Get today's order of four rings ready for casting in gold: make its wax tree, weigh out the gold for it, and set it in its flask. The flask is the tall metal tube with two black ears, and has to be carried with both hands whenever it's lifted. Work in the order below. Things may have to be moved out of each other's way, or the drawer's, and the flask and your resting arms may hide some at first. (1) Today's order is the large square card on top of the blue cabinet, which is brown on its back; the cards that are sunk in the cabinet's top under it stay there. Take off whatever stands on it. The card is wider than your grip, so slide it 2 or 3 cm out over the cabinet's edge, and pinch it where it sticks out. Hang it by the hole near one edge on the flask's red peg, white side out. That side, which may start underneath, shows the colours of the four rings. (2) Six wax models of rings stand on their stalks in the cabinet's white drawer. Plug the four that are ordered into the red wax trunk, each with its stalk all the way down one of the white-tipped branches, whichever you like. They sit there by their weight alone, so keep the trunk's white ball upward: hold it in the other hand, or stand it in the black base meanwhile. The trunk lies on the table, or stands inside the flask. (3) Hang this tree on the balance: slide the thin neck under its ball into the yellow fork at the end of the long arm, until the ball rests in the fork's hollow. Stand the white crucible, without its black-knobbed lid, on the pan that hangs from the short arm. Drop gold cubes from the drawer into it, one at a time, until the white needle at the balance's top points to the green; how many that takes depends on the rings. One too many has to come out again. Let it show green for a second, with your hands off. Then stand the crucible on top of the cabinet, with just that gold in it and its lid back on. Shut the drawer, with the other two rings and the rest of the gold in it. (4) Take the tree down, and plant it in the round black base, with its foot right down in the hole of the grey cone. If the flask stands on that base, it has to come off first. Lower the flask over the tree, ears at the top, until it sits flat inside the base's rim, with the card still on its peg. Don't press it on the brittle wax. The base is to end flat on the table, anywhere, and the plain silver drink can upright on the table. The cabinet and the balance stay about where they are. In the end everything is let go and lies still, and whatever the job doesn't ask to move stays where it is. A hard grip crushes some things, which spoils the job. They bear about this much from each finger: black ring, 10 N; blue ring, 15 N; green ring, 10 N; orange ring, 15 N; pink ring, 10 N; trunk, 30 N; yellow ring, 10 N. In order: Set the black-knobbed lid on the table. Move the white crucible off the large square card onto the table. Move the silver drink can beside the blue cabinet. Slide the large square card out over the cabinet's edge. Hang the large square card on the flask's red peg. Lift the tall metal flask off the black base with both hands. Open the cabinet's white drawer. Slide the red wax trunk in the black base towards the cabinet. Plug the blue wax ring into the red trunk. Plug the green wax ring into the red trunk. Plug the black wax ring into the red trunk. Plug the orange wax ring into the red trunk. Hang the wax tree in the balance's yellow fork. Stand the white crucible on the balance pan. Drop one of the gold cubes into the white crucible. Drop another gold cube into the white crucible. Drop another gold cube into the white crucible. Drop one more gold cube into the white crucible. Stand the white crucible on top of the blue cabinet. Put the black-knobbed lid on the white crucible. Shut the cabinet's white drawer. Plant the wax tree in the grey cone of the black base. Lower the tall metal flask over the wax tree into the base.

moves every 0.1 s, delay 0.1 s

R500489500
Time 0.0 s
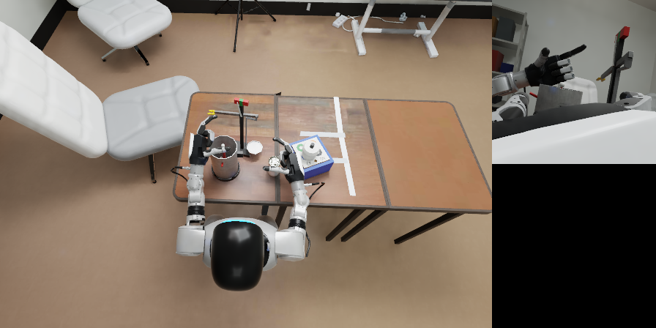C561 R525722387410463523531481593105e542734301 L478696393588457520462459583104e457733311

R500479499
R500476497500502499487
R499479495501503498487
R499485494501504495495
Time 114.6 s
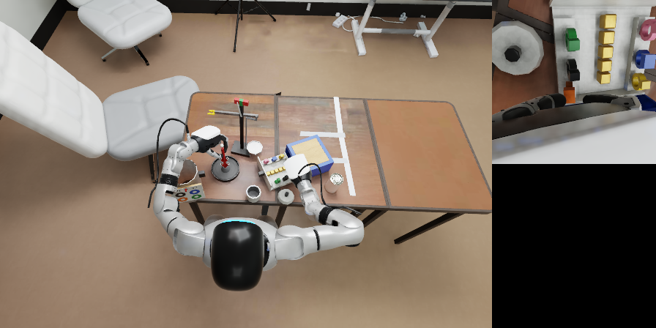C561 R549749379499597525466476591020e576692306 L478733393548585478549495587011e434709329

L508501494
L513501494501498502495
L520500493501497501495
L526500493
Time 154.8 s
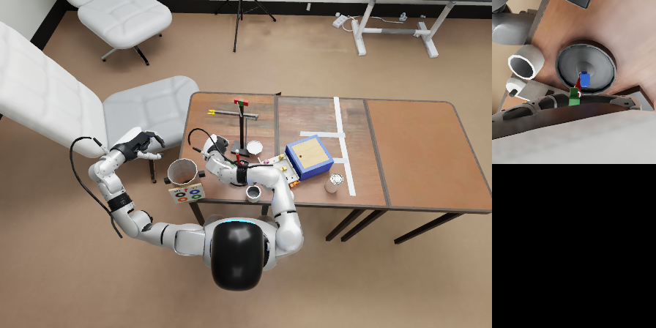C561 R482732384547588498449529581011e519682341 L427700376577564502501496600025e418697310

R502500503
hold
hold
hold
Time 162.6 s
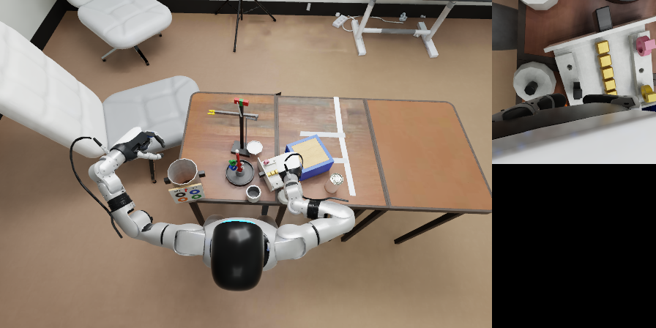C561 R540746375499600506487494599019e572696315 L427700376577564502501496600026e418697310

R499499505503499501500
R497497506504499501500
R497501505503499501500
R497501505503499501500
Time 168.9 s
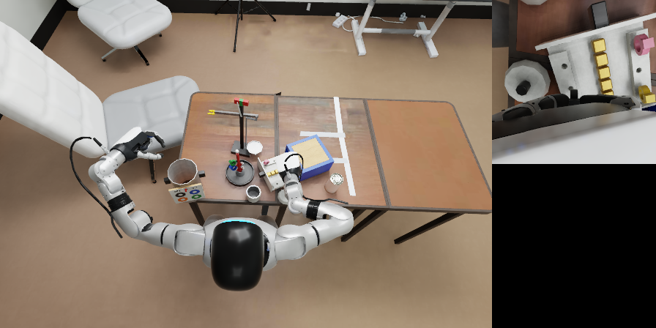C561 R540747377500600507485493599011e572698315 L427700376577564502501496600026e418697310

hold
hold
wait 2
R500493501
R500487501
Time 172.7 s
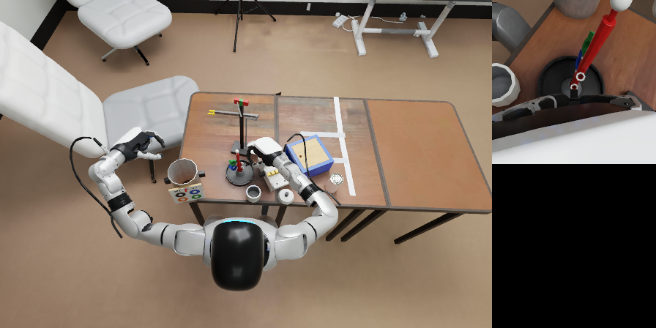C561 R504740389438578488460481590011e564707323 L427700376577564502501496600026e418697310

R492502498
R494501498
R496499499
R496499498
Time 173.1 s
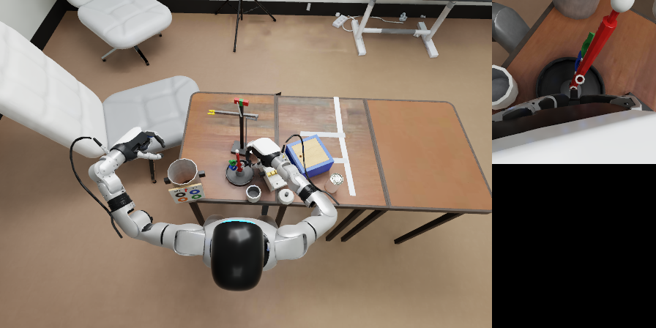C561 R503741389438578489460481590011e564707323 L427700376577564502501496600026e418697310

R496499498
R496498499
R497499499
R498499499
hold
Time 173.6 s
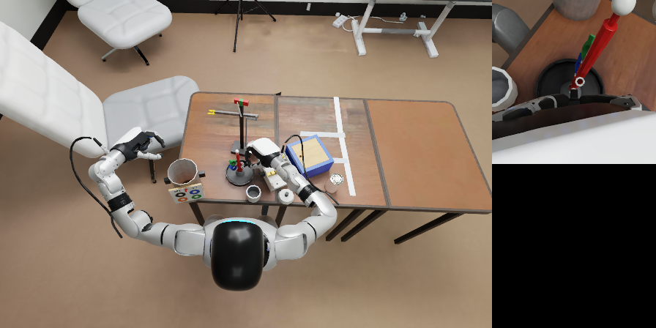C561 R503741388438577488460481590011e563707323 L427700376577564502501496600026e418697310

hold
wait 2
R498501500
R497502499
R497502499
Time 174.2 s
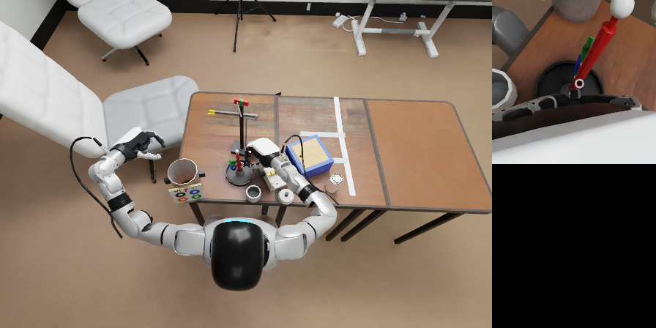C561 R502741388437577488460481590011e563708323 L427700376577564502501496600026e418697310

hold
R499503500
R499504500
R499505500
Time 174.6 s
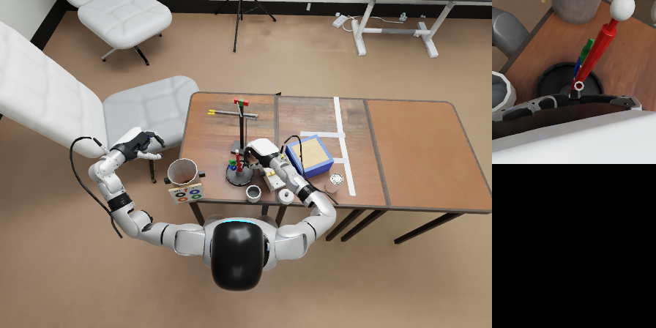C561 R501741388436576488460481590011e563708323 L427700376577564502501496600026e418697310

R500505500
R499506500
R499507500
R499508500
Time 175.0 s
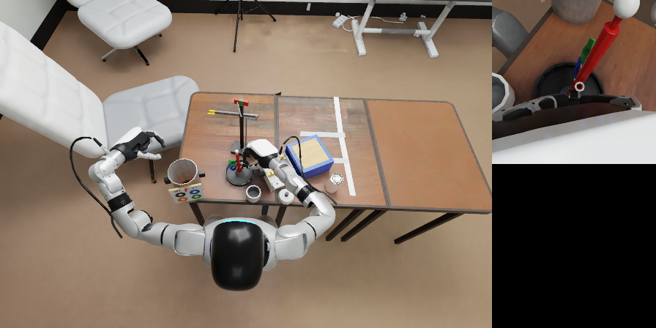C561 R500742388436576488460480590011e562709323 L427700376577564502501496600026e418697310

R498510499
R499509498
R501510498
R502509497498499498500
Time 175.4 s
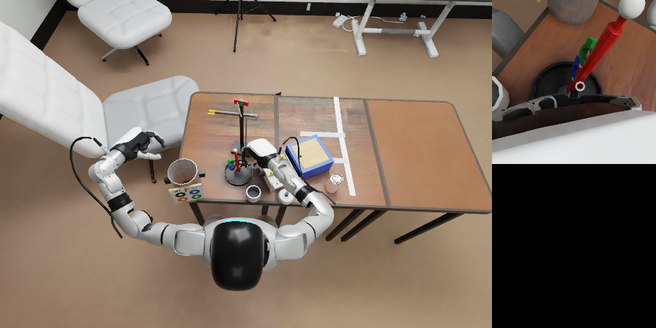C561 R499743389435576490461478589011e562709324 L427700376577564502501496600026e418697310

R502509497498499498500
R502508496498499497500
R501504498
R501502499
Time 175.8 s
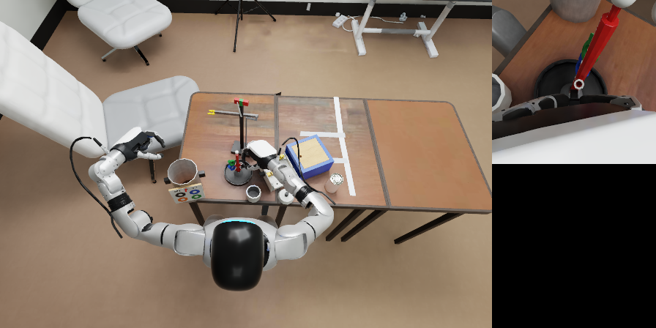C561 R499745388436576488460480589011e562709324 L427700376577564502501496600026e418697310

hold
hold
hold
hold
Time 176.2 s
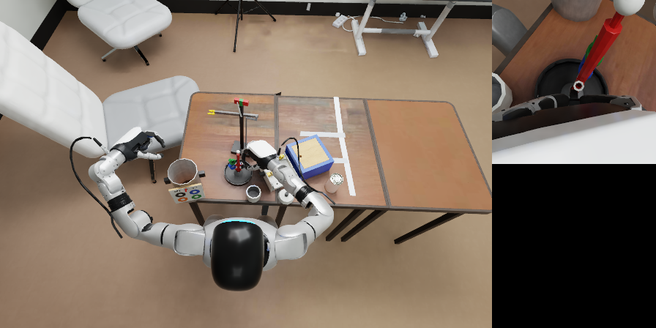C561 R499745388437577488459481589011e562709324 L427700376577564502501496600026e418697310

hold
hold
R500501501
R500502501
R499503501
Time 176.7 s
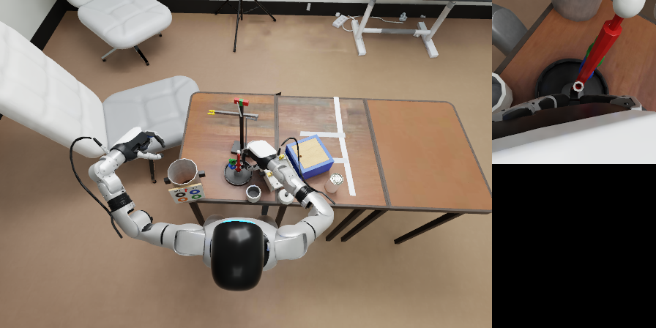C561 R499745388437577488459481589011e562710324 L427700376577564502501496600026e418697310

R498503501
R499503501
R499502500
hold
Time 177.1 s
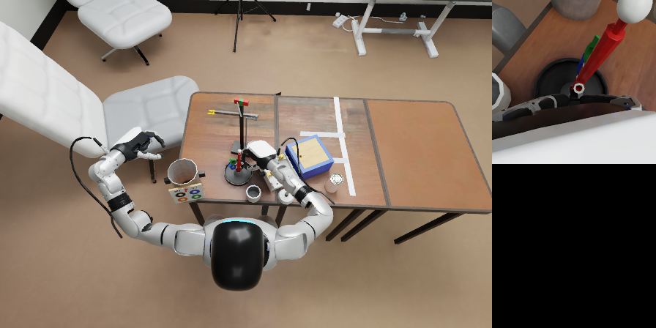C561 R499745388437577488459481589011e561710324 L427700376577564502501496600026e418697310

hold
R499500500500500500525
R499499500500500500525
R502494501500500501513
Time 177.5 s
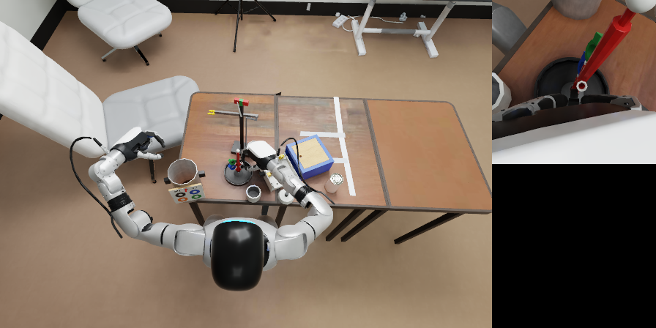C561 R499746388438577488459482589019e561710324 L427700376577564502501496600026e418697310

R504488502501500501505
R506482503
R507477504502500503500
R512477501503501504515
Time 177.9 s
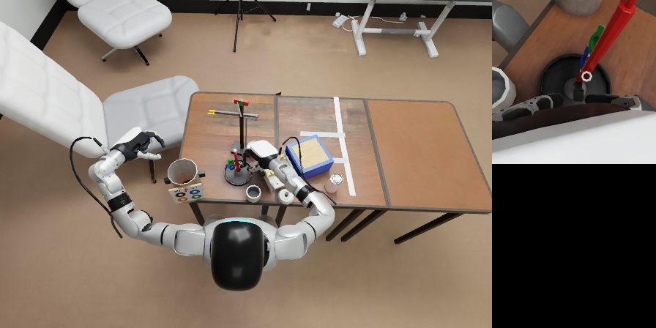C561 R502745388439578487460483590025e563708323 L427700376577564502501496600026e418697310

R515476497505502505515
R517478494506503504509
R517479492506504503505
R521482492504505501514
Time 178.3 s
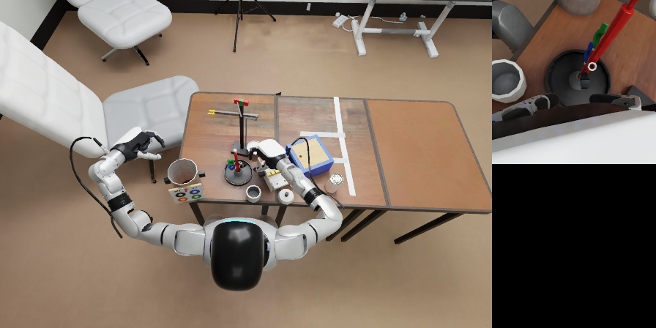C561 R509740386438578492463479590036e567706318 L427700376577564502501496600026e418697310

R523483491503505499514
R522486487502504497520
R525489486501506495515
R525492486500506493520
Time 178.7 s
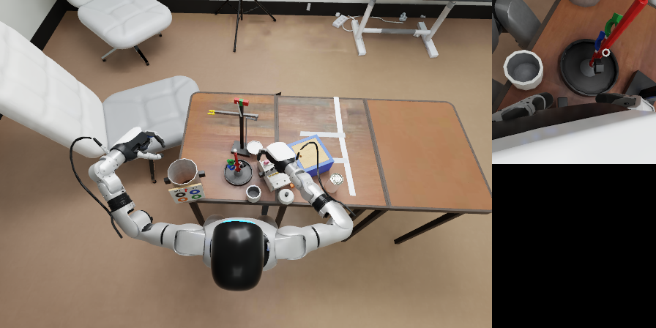C561 R518737381441581496467480592053e573701311 L427700376577564502501496600026e418697310

R521492485499505493515
R525494486498507492523
R524496483497507491519
R525498482497508489511
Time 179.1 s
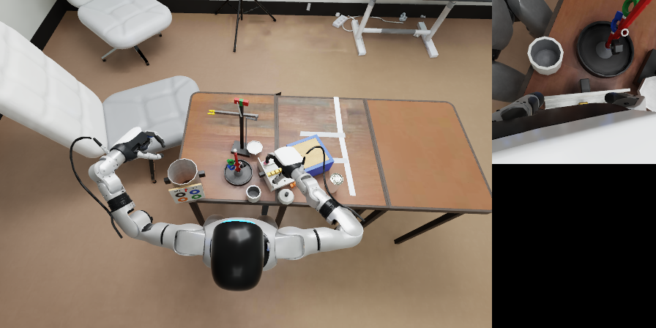C561 R526736376449586498471485595073e576695305 L427700376577564502501496600026e418697310

R526501481497509488500
R527507481497511488500
R530512482498513487500
R527516483498513489500
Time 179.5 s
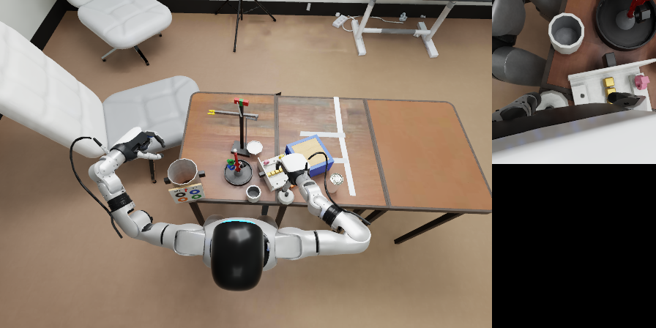C561 R536738367463593497481495598081e577687299 L427700376577564502501496600026e418697310

R526519486499513490500
R518513493500509494500
R516512495501508496500
R514512496501507497500
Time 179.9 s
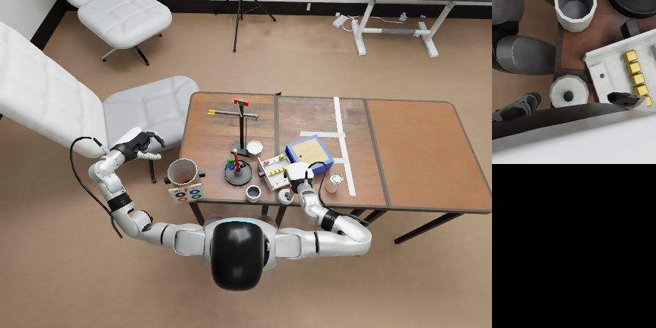C561 R542743362471596498494500600081e577687298 L427700376577564502501496600026e418697310

R511510497500506497500
R510509502501503498500
R510509505
R510510505
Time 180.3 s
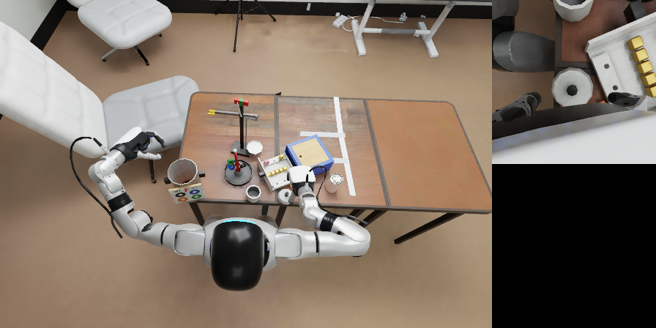C561 R545747361472596499500501600081e577688298 L427700376577564502501496600026e418697310

R507505505
R506505504e500507497
R507506504e500508497
R508506505
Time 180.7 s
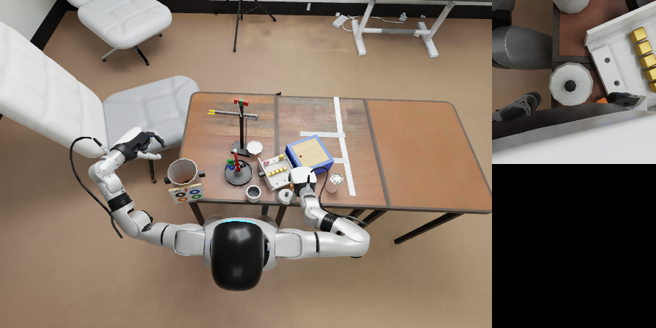C561 R546750361472596499500502600081e577690297 L427700376577564502501496600026e418697310

R509502508503500498500
R507503505
R505502503
R503500503
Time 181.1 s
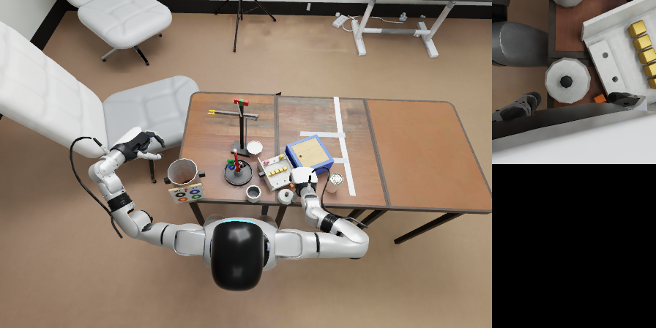C561 R548751363472596499500501600081e577692297 L427700376577564502501496600026e418697310

R503500502
R504500502
R503500502
R503500501
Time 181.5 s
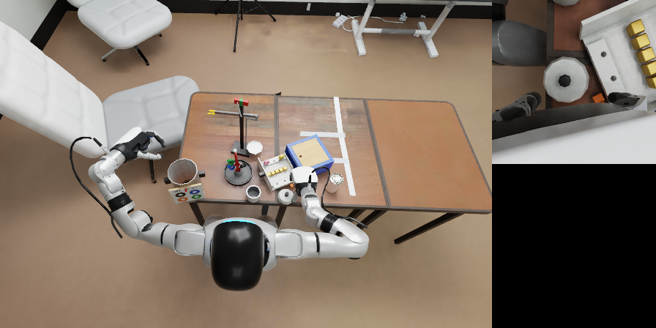C561 R548751363472596500500500600081e577692297 L427700376577564502501496600026e418697310

hold
hold
hold
hold
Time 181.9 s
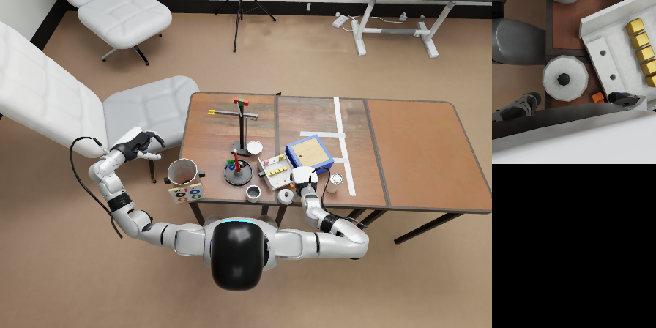C561 R548752363473596501500499600081e577692297 L427700376577564502501496600027e418697310

R502503501
R504507502
R505509501
R505509499
R503507497
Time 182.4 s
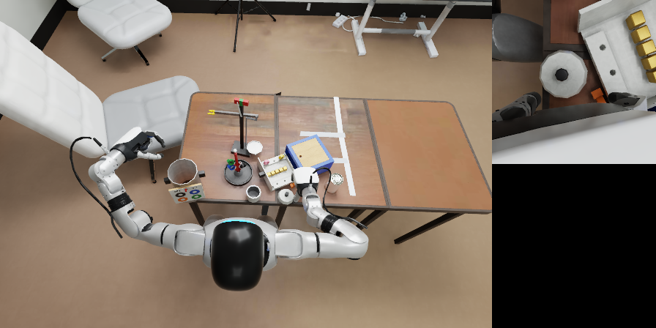C561 R550753364474596501500499600081e577692297 L427700376577564502501496600027e418697310

R502506495
R502505494
R502504494
R502505495
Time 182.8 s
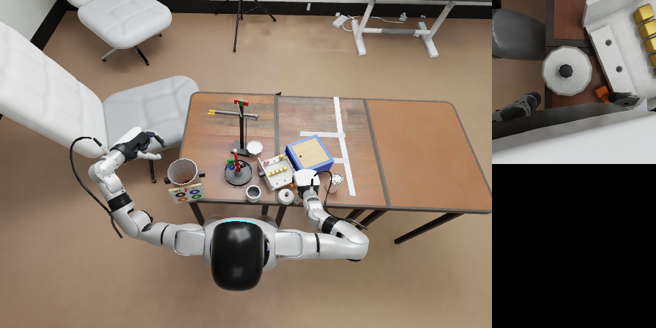C561 R551755362474596501500498600081e577692296 L427700376577564502501496600027e418697310

R502506494
R502508493
R503510492
R503511491497501500500
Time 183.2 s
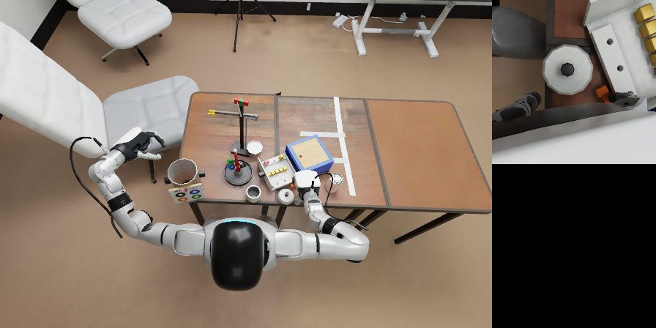C561 R551756362473596504499496600081e577692295 L427700376577564502501496600027e418697310

R504512490496501500500
R504512490495501500500
R503511490495501500500
R503511489494502500500
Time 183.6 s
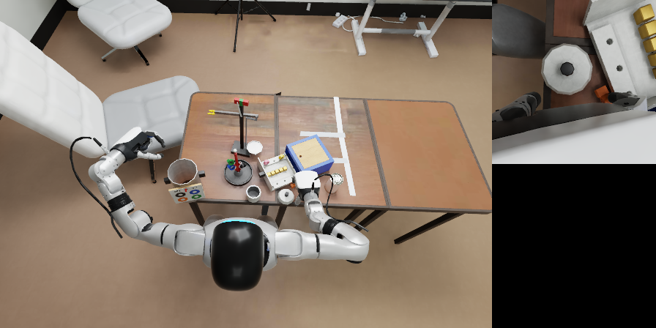C561 R552756362473596505498494600081e577692295 L427700376577564502501496600027e418697310

R503511489494502500500
R503511489494502500500
R503511489494502500500
R503510490494502500500
R503509491495502501500
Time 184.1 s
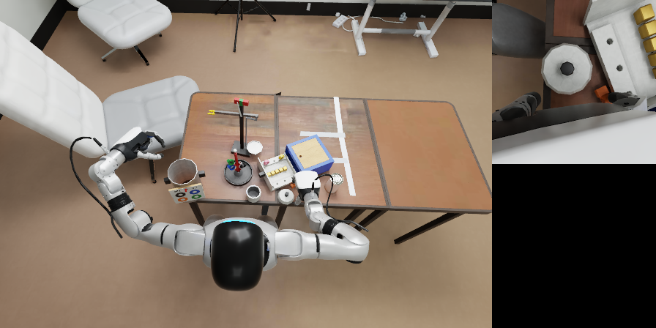C561 R552756362474596506498494600081e577692295 L427700376577564502501496600027e418697310

R503509491495502501500
R502509491495502500500
R502509491495502500500
R503509491495502500500
R502509491495501500500
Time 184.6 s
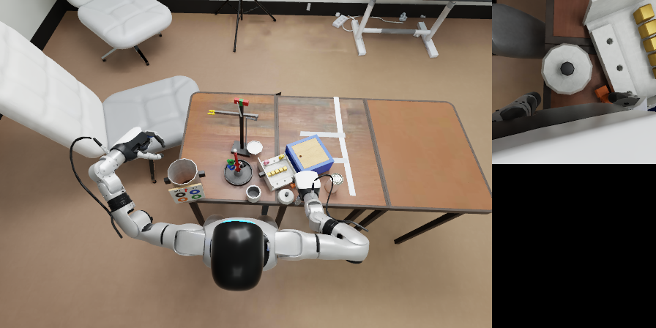C561 R552756362473596506498493600082e577692295 L427700376577564502501496600027e418697310

R503509491494501500500
R502509491494501500500
R502509491495501500500
R502509491495502501500
R502509491495502501500
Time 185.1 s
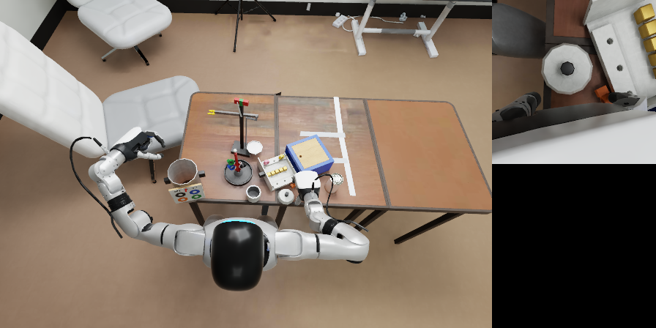C561 R552756362473596506498494600082e577692295 L427700376577564502501496600027e418697310

R502509491495502501500
R502509491495501500500
R502506491495501500500
R502502491495501500500
R503502490495502501500
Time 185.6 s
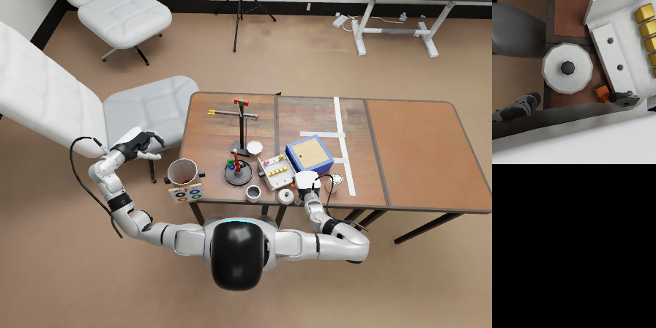C561 R552756362474596505498494600082e577692294 L427700376577564502501496600027e418697310

R502502491496502501500
R501502491496501501500
R501503491497501501500
R500503491
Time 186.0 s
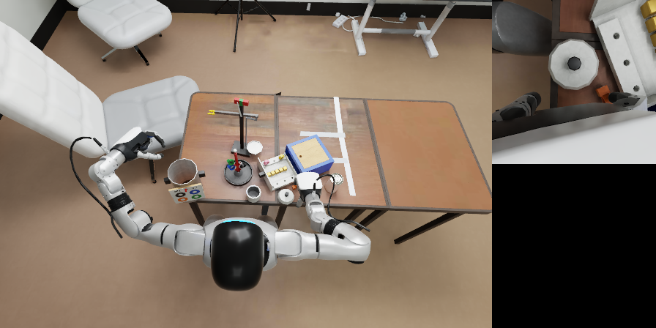C561 R553756360474597503499497600082e577689294 L427700376577564502501496600027e418697310

R500503492
R500503493
R499503494
R498503495
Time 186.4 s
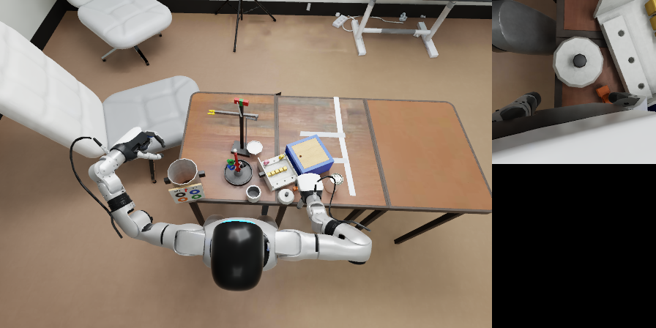C561 R554756359474597503500497600082e577688293 L427700376577564502501496600027e418697310

R498503496
R498503496
R499503496
R498503496
R499502497
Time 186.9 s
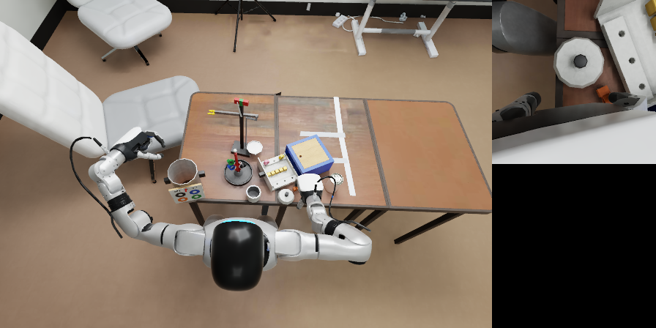C561 R554756358474596503500497600082e577688293 L427700376577564502501496600027e418697310

R499502497
R500502498
R500502498
R500502498
R500502498
R500502498
hold
R500501499
hold
R500502499
R500501499
hold
R502502497
R504502496
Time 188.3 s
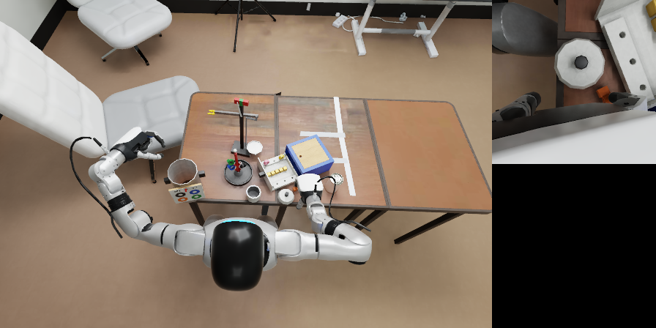C561 R553756358473596503500497600082e577688293 L427700376577564502501496600027e418697310

R505502495
R506502494
R507502494
R508502494
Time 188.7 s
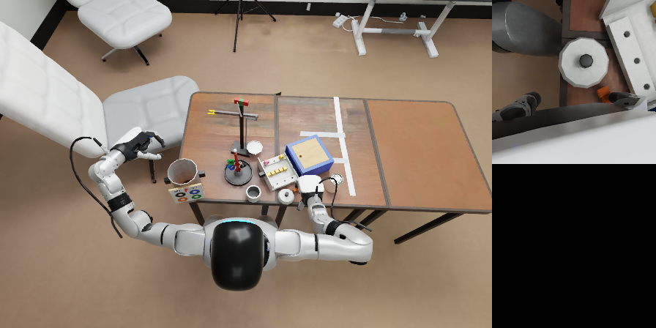C561 R554756357473596502499497600082e577686293 L427700376577564502501496600027e418697310

R508502494
R509502494
R510502495
R510502495
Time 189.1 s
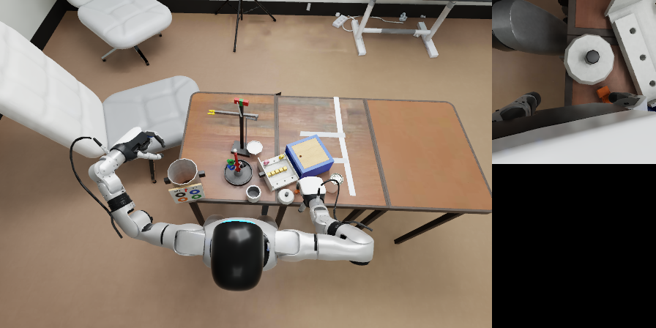C561 R555755355472596502498497600082e577683292 L427700376577564502501496600027e418697310

R510502494
R511502494
R509502496
R507502498
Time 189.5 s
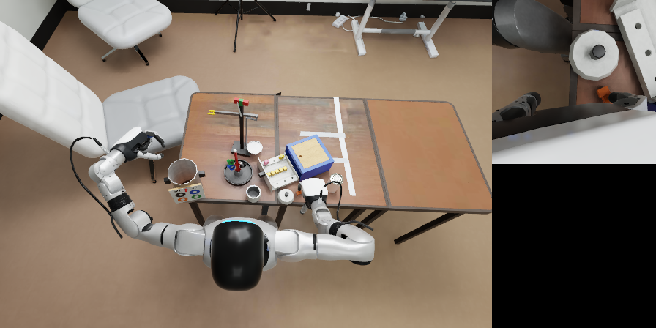C561 R557755353472596502498497600082e577681292 L427700376577564502501496600027e418697310

R506502499
R506502499
R506502499
R506502499
R506502499
R506502499
R506502499
R506502499
R506502499
R506502499
R506502499
R503495500500500499500
R500488500
R499485502500499499496
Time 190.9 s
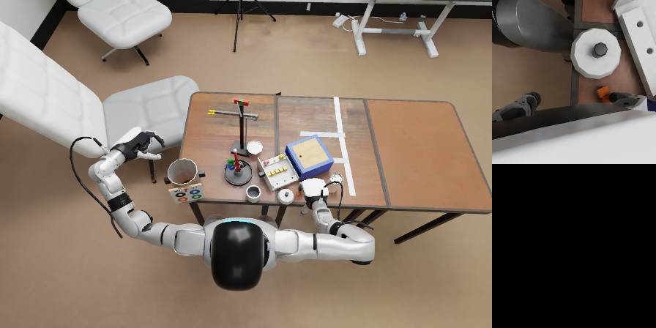C561 R558755352472596500499499600082e576680292 L427700376577564502501496600027e418697310

R497483507503497500500
R496484514506493499483
R496484520508490499484
R497485523510488497474
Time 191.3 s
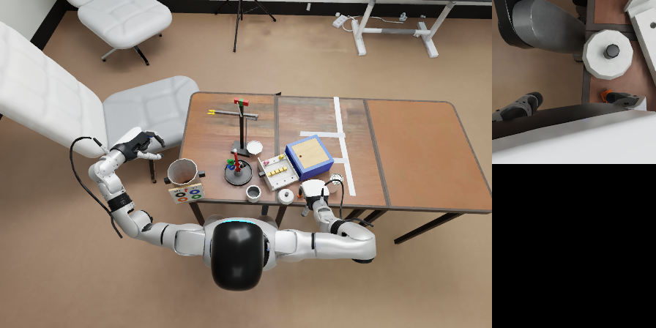C561 R557754350472596494496505600072e575676292 L427700376577564502501496600027e418697310

R498485524510487497482
R497486524510486497475
R497486524510486497481
R497487523510487497495
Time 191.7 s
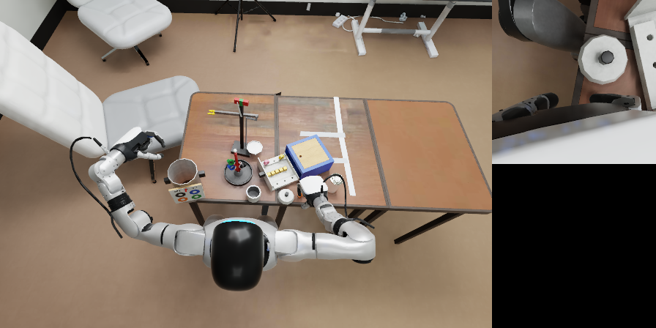C561 R556754353475596493483503598032e576678292 L427700376577564502501496600027e418697310

R497488523509487497500
R497490523509488497500
R497491522509488498500
R499489520509492498500
